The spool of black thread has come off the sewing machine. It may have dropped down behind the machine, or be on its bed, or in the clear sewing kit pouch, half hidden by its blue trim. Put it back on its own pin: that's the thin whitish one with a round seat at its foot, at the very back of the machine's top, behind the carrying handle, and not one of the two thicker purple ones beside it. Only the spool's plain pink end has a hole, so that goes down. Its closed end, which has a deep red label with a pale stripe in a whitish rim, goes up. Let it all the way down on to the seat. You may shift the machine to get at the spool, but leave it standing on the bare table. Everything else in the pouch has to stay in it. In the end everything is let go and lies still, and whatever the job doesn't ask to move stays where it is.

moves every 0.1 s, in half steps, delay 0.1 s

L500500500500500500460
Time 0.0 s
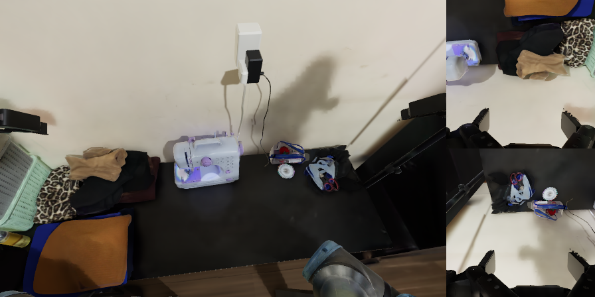C557 R605581328500588548400503495087 L399581318496588548400499494088

L500500500500500500460
L500500500500500500460
L500500500500500500472
L500500500500500500488
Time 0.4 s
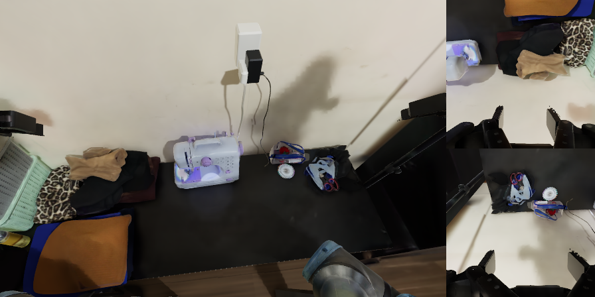C557 R605581328500588548400503495087 L399581318496588548400499494048

hold
hold
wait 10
L505500505498504501500
L522502520495514505500
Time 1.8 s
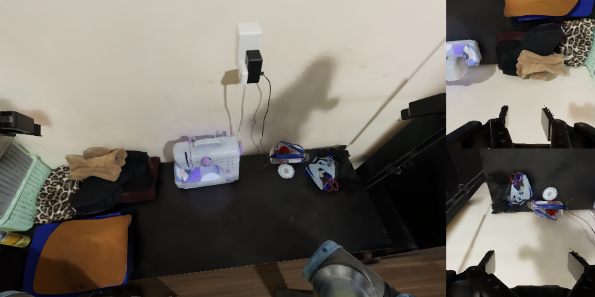C557 R605581328500588548400503495087 L399582318496588548400499494044

L547506543489528510500
L576512565484544514500
L599520583479558517500
L621530593476568521500
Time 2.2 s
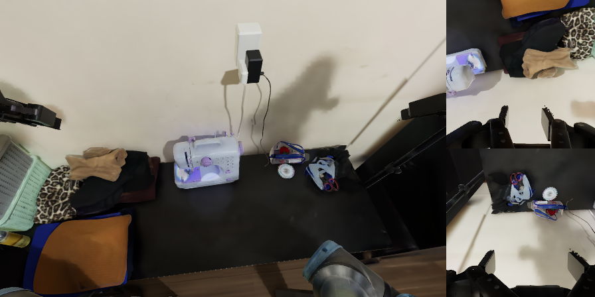C557 R605581328500588548400503495087 L411584329500592540402491519044

L640542598474576522500
L659556596474582522500
L669568590472584520500
L673578581473584518500
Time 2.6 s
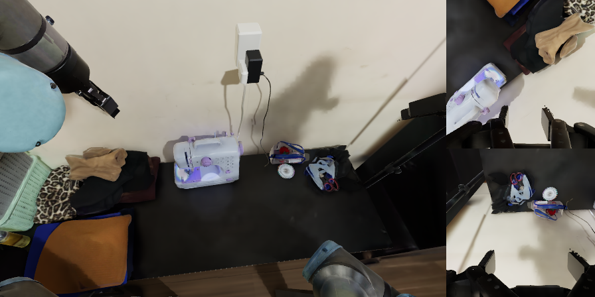C557 R605581328500588548400503495087 L438593346503597523425487565044

L672584569473580516500
L664588554476576513500
L649586538479568509500
L626578526482556506500
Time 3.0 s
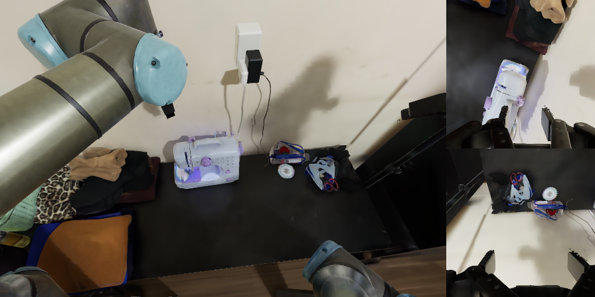C557 R605581328500588548400503495087 L468609357502600507466494594044

L595562516486542505500
L558540508491526504500
L526516504498512501500
L508504502
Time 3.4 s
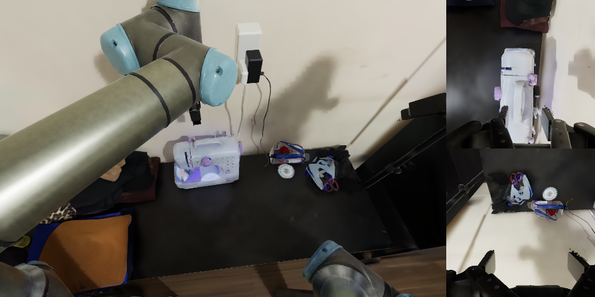C557 R605581328500588548400503495087 L480617359500600500485500599044

hold
hold
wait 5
L510534501
L529606501
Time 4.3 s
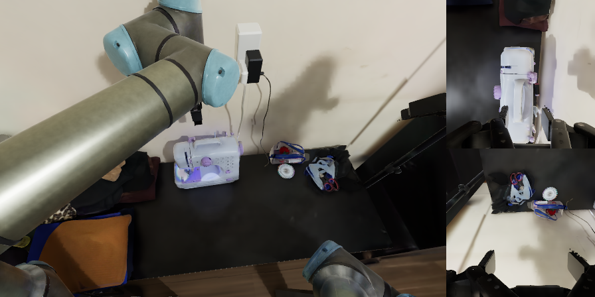C557 R605581328500588548400503495087 L481618359500600500485500599044

L541674494
L534664488
L515590489
L505526497
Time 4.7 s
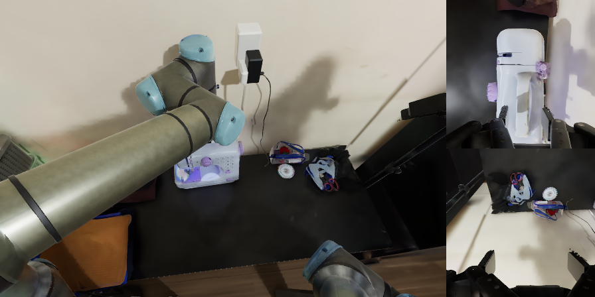C557 R605581328500588548400503495087 L487643357500600500485500599044

hold
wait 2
L500506500498500501492
L500510500498500501492
L500512500500500500492
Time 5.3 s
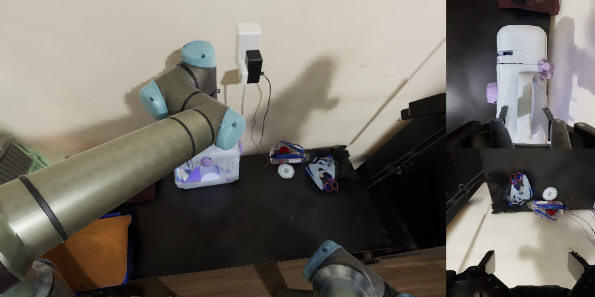C557 R605581328500588548400503495087 L487644357500600499485500599037

L500510500
L500510500
L502506500
L500508500
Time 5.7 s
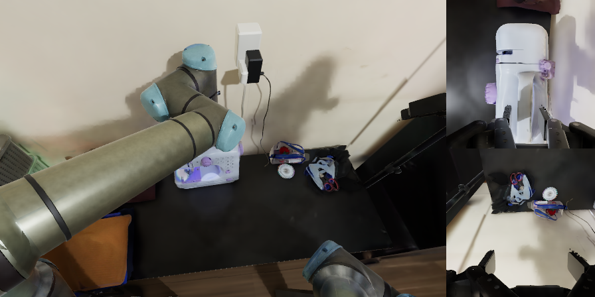C557 R605581328500588548400503495087 L487646357500600500485500599036

L500508500
L500508500
L500508500
L500508500
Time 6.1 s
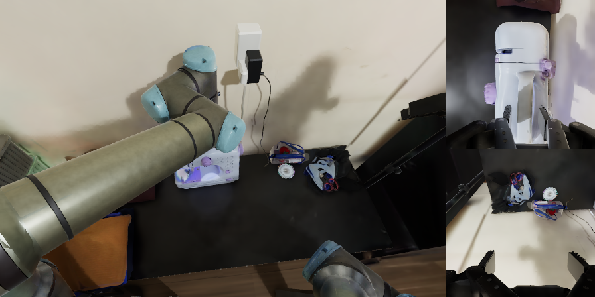C557 R605581328500588548400503495087 L487647357500600500485500599036

L500508500
L500508500
L500508498
L500508498
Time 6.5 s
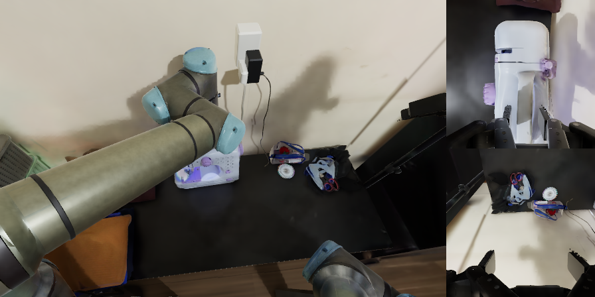C557 R605581328500588548400503495087 L487648357500600500485500599036

L500508498
L500508500
L500506500
hold
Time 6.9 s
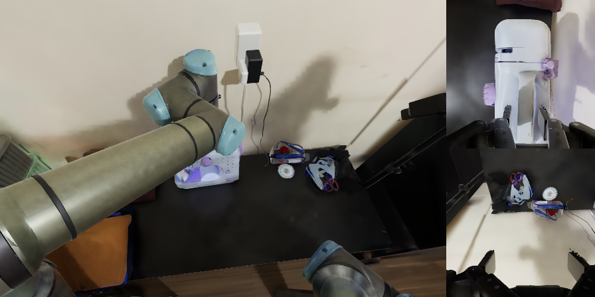C557 R605581328500588548400503495087 L487649357500600500485500599036

hold
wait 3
L500500500500500500464
L500500500500500500464
L500500500500500500464
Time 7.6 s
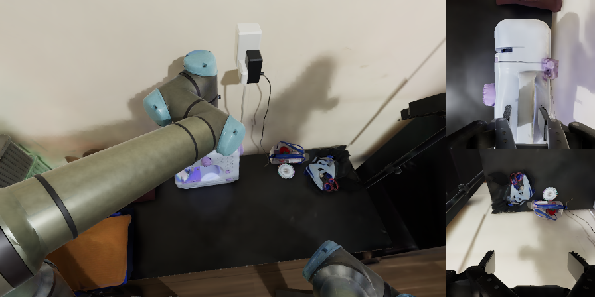C557 R605581328500588548400503495087 L487649357500600500485500599021

L500500500500500500480
L500500500500500500480
L500500500500500500480
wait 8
L500494492
L501486482
L497484472498496500490
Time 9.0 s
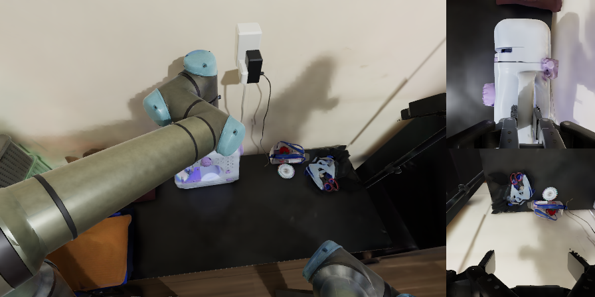C557 R605581328500588548400503495087 L487649356500600500485500599021

L493484469500492500490
L494484476500492498490
L492486475502490499490
L491488477502488499490
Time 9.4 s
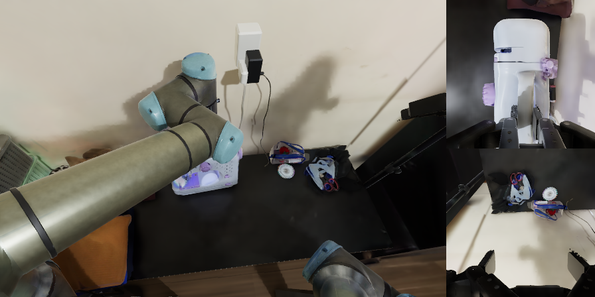C557 R605581328500588548400503495087 L486647351500600499481501598020

L488492472502484500490
L490492475502486499490
L486492474500484498490
L484490475500484498490
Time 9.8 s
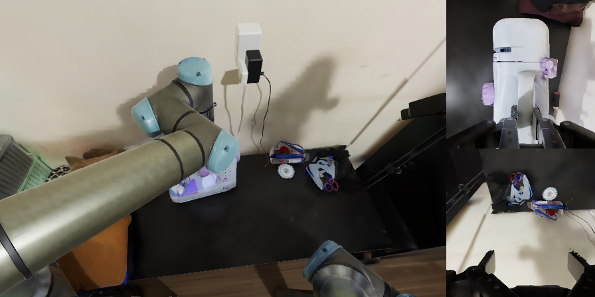C557 R605581328500588548400503495087 L483647346499600499471500596020

L484490475500482498490
L485492478502484499490
L485494480502480499490
L482492481502478499490
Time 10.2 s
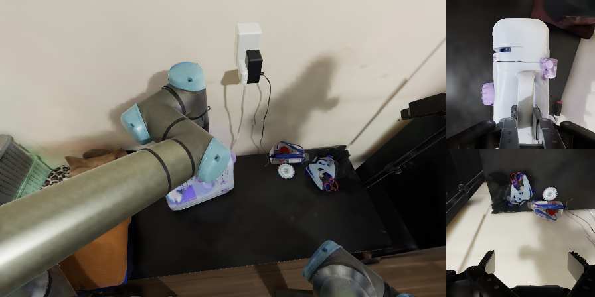C557 R605581328500588548400503495087 L480647341500600499461501592020

L476492481502476500490
L481492487502482499490
L480494489500480498490
L479494486500478498490
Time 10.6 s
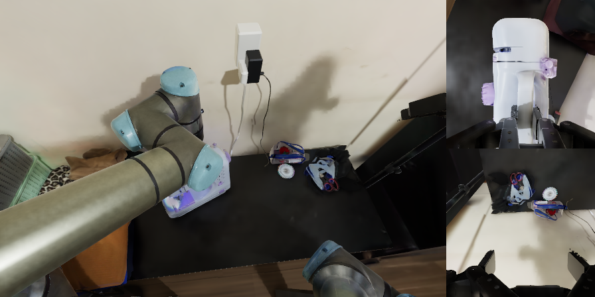C557 R605581328500588548400503495087 L476647338499600499449500586020

L475492483500474498490
L481492487502482500490
L480494489502482499490
L478494488502480499490
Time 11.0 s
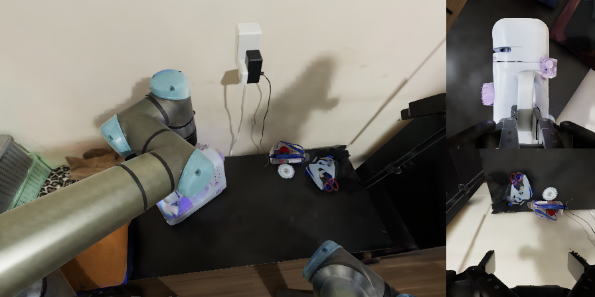C557 R605581328500588548400503495087 L471647335499600499437500578020

L473494483500474498490
L482492489500480498490
L481494487500482500490
L479494486502480500490
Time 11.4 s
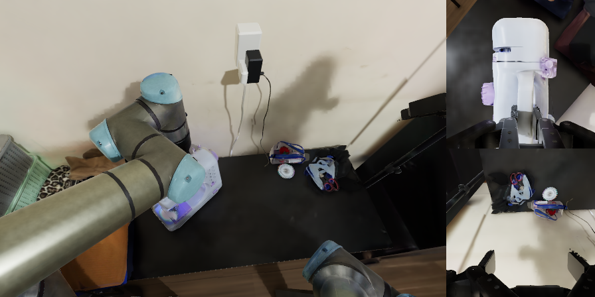C557 R605581328500588548400503495087 L468647332500600499428501570020

L473494483502476500490
L480494489502480499490
L480494489502480499490
L479494486502478499490
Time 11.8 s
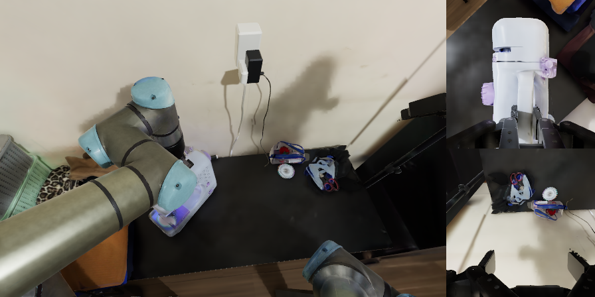C557 R605581328500588548400503495087 L464647329499600499420500560020

L473494483502476499490
L480494489500482498490
L482494489500482498490
L482494489500482498490
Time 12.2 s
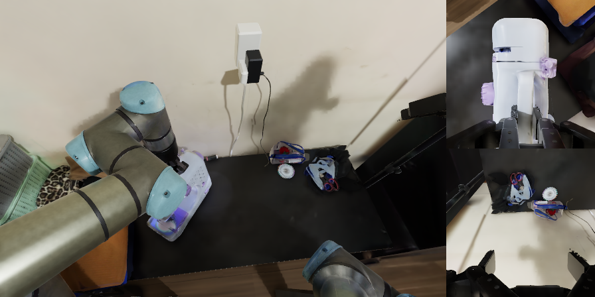C557 R605581328500588548400503495087 L460647327500600499413500549020

L479494486502480499490
L482494489502482500490
L487494493502486500490
L489496493500488500490
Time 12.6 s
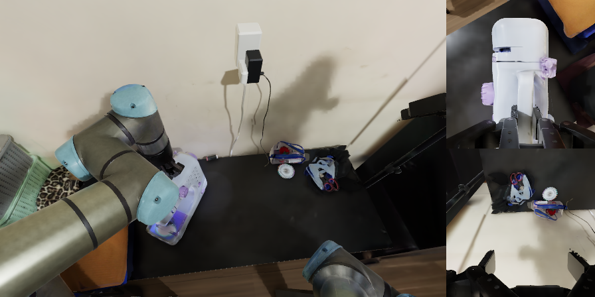C557 R605581328500588548400503495087 L456647324499600499408499539020

L488498491500488498490
L488498491500488498490
L489496493502488499490
L491496496502490499490
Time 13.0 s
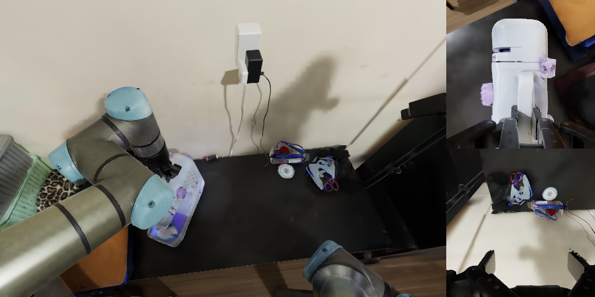C557 R605581328500588548400503495087 L454647322500600499405500532020

L491496496502490499490
L493498496
L495498497
L495498497
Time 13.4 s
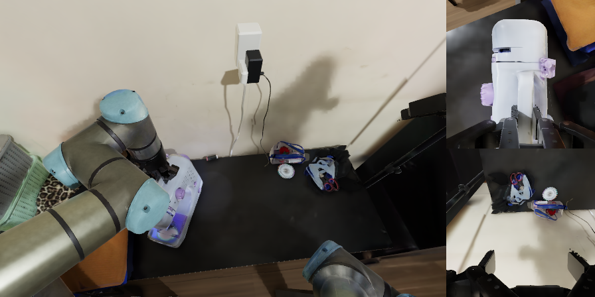C557 R605581328500588548400503495087 L452647321500600500404500528020

L494500499
L496500499
L497500497
L495502497
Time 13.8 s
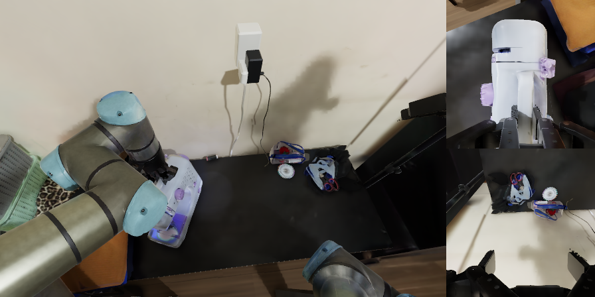C557 R605581328500588548400503495087 L452647321500600500404500528020

L495502497
L495504497
L493504494
L494506492
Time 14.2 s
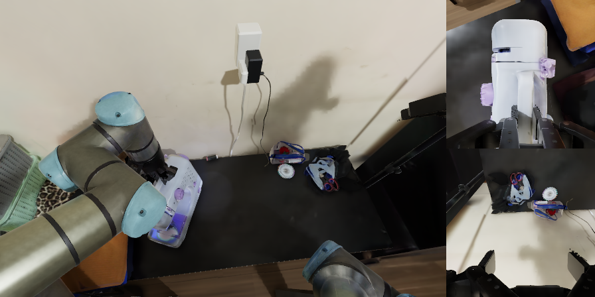C557 R605581328500588548400503495087 L452647321501600501404501528020

L492506492
L492508492
L500500500500500500490
hold
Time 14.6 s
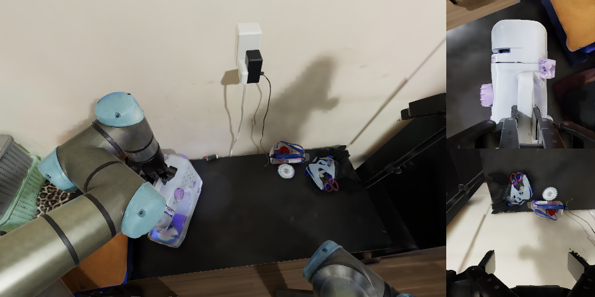C557 R605581328500588548400503495087 L451648320501600501404501528020

L506494508
L506494508
L506494508
L503494503
